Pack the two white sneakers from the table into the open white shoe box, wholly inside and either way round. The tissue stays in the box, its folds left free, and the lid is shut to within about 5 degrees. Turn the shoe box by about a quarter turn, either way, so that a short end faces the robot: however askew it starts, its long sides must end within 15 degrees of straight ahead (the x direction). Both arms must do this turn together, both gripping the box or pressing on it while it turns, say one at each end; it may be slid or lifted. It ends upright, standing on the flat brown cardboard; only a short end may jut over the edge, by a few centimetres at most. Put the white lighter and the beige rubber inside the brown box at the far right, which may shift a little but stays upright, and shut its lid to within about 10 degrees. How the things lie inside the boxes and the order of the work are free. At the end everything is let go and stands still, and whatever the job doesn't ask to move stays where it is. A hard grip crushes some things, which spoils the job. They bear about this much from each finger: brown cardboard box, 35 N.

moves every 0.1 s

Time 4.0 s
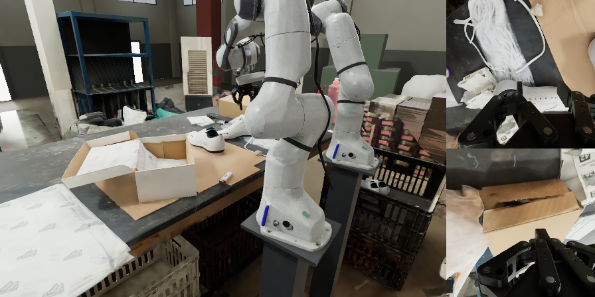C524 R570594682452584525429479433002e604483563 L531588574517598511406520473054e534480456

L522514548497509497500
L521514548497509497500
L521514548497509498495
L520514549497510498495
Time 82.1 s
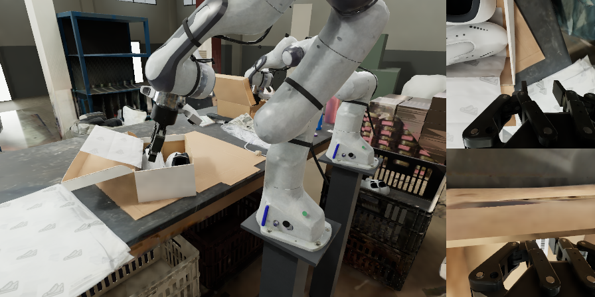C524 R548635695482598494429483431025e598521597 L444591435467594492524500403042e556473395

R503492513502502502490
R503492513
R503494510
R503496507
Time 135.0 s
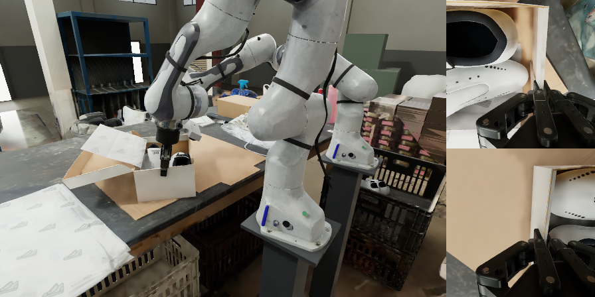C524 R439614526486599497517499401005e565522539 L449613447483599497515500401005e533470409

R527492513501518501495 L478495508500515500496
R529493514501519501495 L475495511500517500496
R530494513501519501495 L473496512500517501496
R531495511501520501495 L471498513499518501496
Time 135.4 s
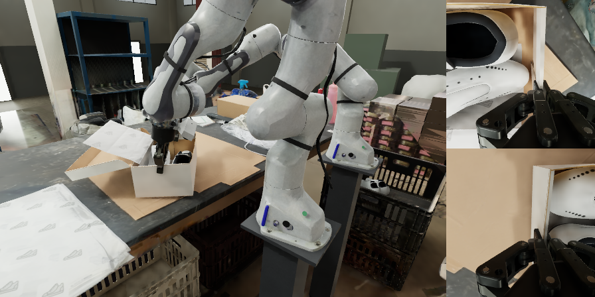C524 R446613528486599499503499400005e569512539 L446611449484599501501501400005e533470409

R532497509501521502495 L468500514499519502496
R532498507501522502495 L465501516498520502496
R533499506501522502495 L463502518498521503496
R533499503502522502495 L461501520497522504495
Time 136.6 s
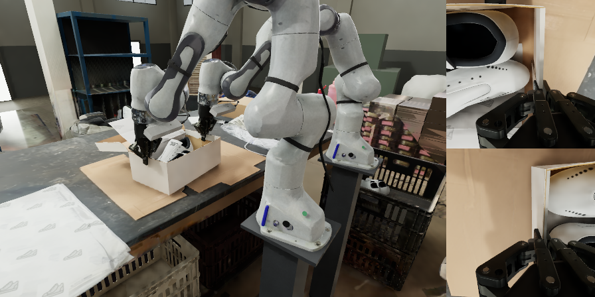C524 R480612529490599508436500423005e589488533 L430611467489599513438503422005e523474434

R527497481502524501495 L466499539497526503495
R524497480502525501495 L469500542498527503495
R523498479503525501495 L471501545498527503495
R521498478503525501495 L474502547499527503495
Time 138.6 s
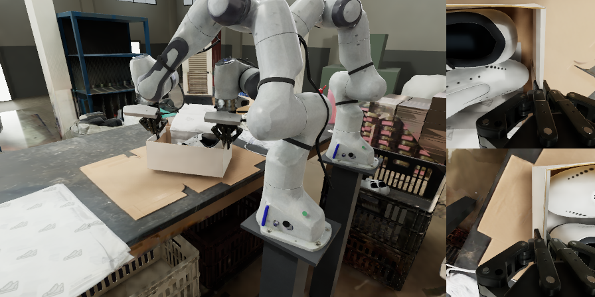C524 R504610501503599513404500528005e600482521 L428608523506598519404500527005e512486456

R482509478503517498495 L506516533497518501496
R482509481503513498495 L503516525497514501496
R482509483503511498495 L502517522497512501496
R483509485503510498495 L502516520497511501496
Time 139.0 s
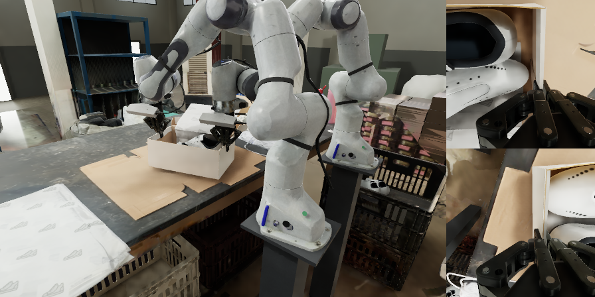C524 R503611498505599512408500539005e598484519 L430609530508598518408500539005e511488458

R483509485503510498495 L503516519497511501496
R484508487503508498495 L503515516497509501496
R484508487503507499495 L502515515497508501496
R485508488503507499495 L503515514497508501496
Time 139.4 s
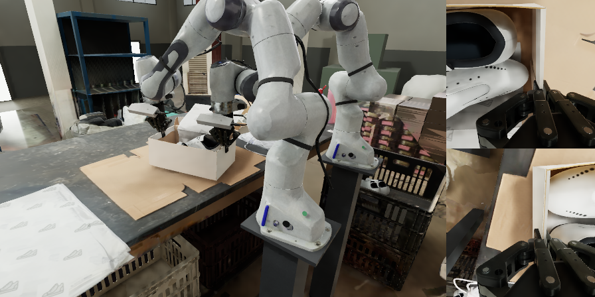C524 R503611496506599512411500545006e597485518 L431610533508598518411499545005e511489459

R485508488503507499495 L503516514496508501496
R485508488503508498495 L504516515496508501496
R484508488503507498495 L503516514496508500496
R485508490503505498495 L502516511497506500496
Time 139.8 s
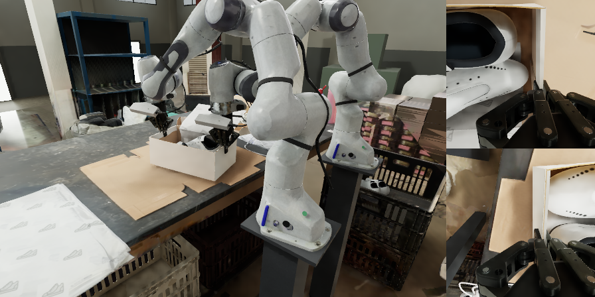C524 R502612495507599511413500550006e596485517 L433610535509598518413499549005e511490460

R486508491503504498495 L500515509497505500496
R487508492503503498495 L499515507497504501496
R487507492503503498495 L500515506497503501496
R487507492503502498495 L500514506497503501496
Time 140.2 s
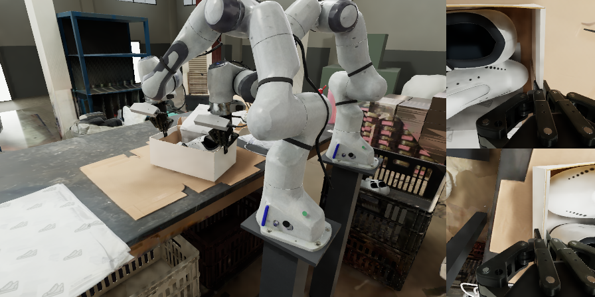C524 R502612494508599512414501551006e595486517 L433611536510598517414500551005e511490461

R487506493503502499495 L499513506497503501496
R487504493 L498510505
R488500494 L497505504
R490498495 L497502502
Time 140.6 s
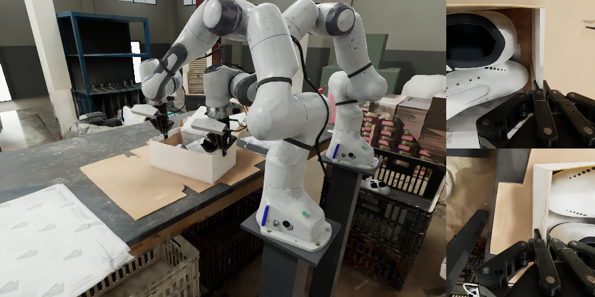C524 R501614494510598514415501553006e593488515 L433613537510598514415500553005e510492462

R492497496
R494497497
R496497497
R497497497 L502501500
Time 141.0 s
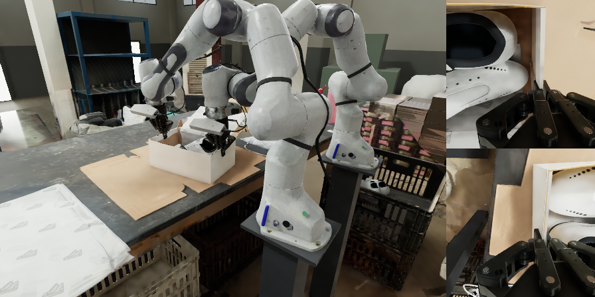C524 R499614493510598514415501553005e592489514 L432613537509599514415500553005e509493463

R497497498 L502501500
R497497498 L502501500
R497497498 L502501500
R498497498 L502501500
R499498499 L503501501
R499498500 L503501501
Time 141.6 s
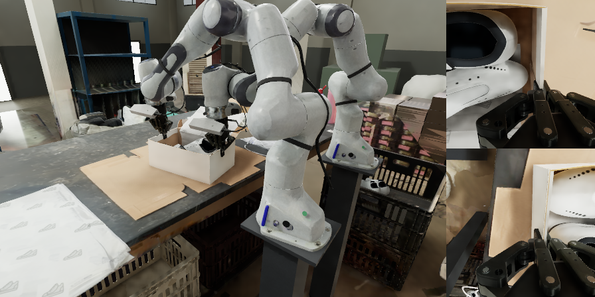C524 R499614492509599514415500553005e592489514 L432613537509599514415500553005e509493463

R500498501 L503501501
R500498502 L503501501
R501498502 L503501501
R501498502 L503501501
R501498502 L503501501
R501498502 L503501501
R501498502500499500535 L503501501500499499536
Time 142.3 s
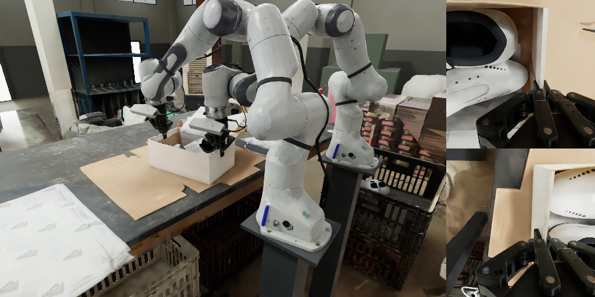C524 R498614492508599514415500553005e592489514 L432613537509599514415500553005e510493463

R501498502500499500535 L503501500500499499536
R501498502500500500535 L503501500500500499535
R504500502500501499523 L501501499500500500521
R505503503500501498510 L497499498501500500508
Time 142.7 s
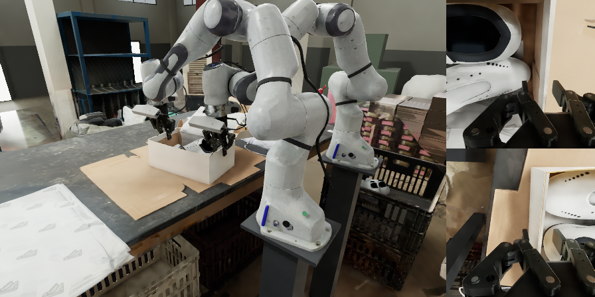C524 R497613492507599513414499552040e593489514 L434614537509599514415501552041e510493463

R506505503 L496499498
R506505502 L496498498
R506504501 L496499498
R505503499 L497499499
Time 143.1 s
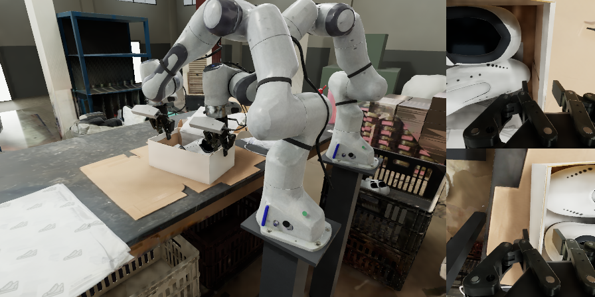C524 R498613493508599514415499552040e593489514 L433614537509599514414501552040e510493463

R503501499 L498499500
R501501499
hold
R498483497 L501483501
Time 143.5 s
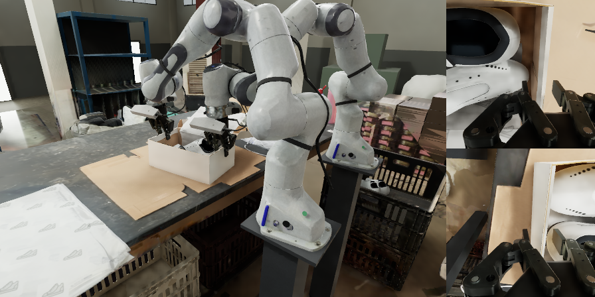C524 R499614493509599514414500552040e593489514 L432614537509599514414500551040e510493463

R496466494 L501467501
R495450493 L501448501
R495439493 L502433499
R505449504499500501494 L497435487498501499507
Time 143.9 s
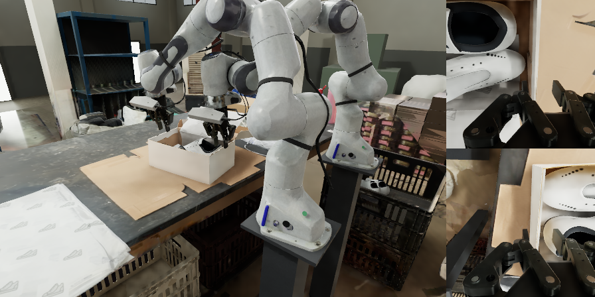C524 R498602492509599514415501552040e596486516 L432602539509598518415498552041e512489459

R516463515500500501494 L491442475496501500507
R521478521500500501494 L487456470495500500506
R529490530500500500492 L483470463495499500511
R534496536501499501492 L480480458495500500511
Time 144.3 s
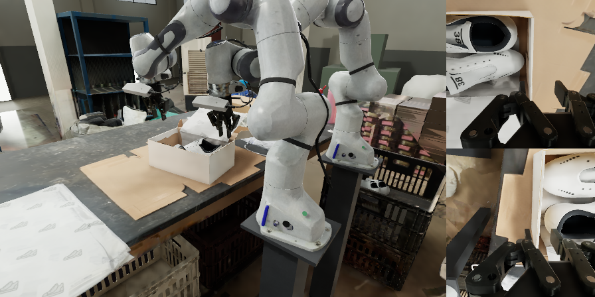C524 R503595497510599513415502553030e602481520 L429589532510598519414499551053e514484453

R536499538501499501492 L478486455495501501511
R536499538500499503492 L478487452495502501512
R536499537499499503493 L479486450495502501511
R536498537499498504493 L481485450495502500510
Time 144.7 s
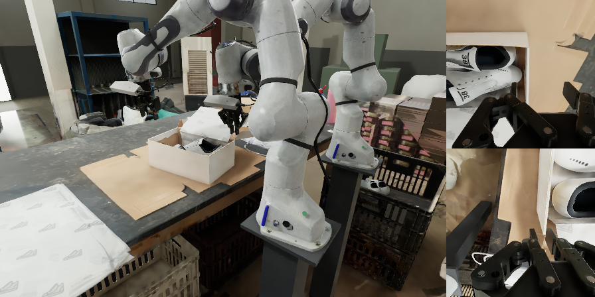C524 R514596508512598514415503553019e610476525 L421586521509598519414498551070e512483449

R536498537499498504492 L482484450495502500511
R536497537499499504492 L483484449495502500511
R535497536499499504493 L483484450495502500510
R533498537498499504492 L485485454495502500508
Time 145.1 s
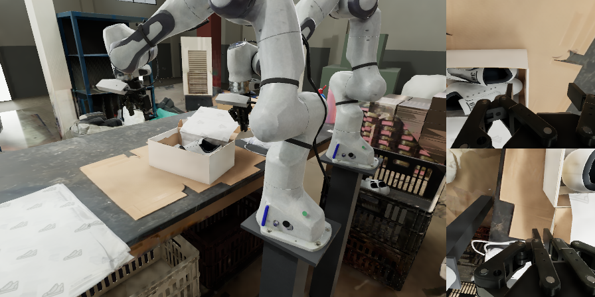C524 R524596519512598514415503553012e619472530 L414582509509598519414498551080e511482445

R532499537497498505493 L486486457495502500508
R530500536496498506493 L488487462495502500507
R529502537493498508495 L492489471495502500500
R527504538491498509500 L496491479495502500500
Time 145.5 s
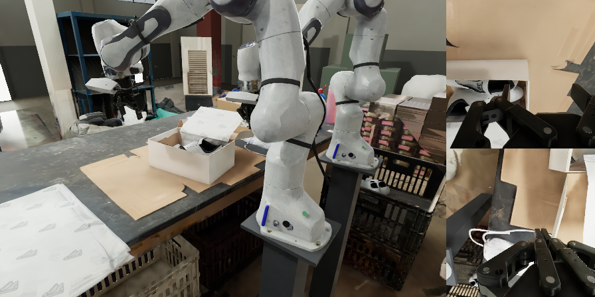C524 R533598530509599510415503552003e628470536 L410580500509598519414498551088e511481442

R526504538489498510500 L498493485495502500500
R524506537486498511500 L500494489495502500500
R521507534483499512500 L501494489495502500500
R518508533480499514500 L501494489495502500500
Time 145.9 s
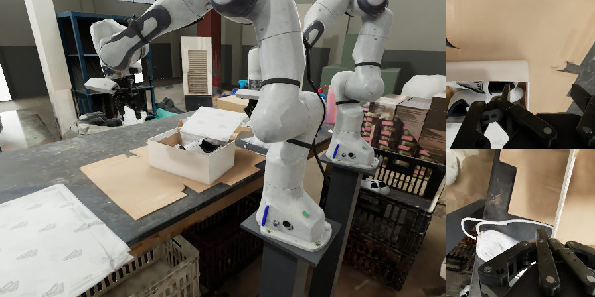C524 R540601543502600498413503549000e636470541 L410580499509598519414499551088e511481442

R516509534479499515500 L501494489495502500500
R514510535478499516500 L500494492496501500500
R513511535477500517500 L499495495
R508511534477500517500 L499497498
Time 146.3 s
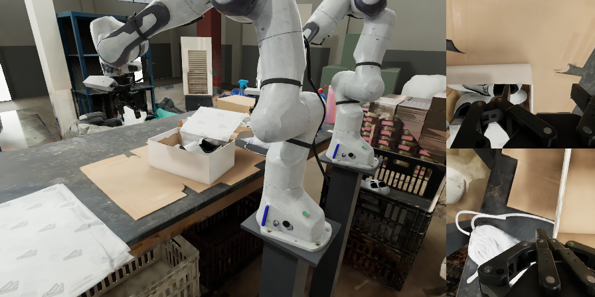C524 R546606555491596475412504547000e640470547 L410578497510598515415500553088e511480442

R503512533478500517500
R493514531481500515500
R488518532483500512500 L500502501
R477522535486500509500 L500502501
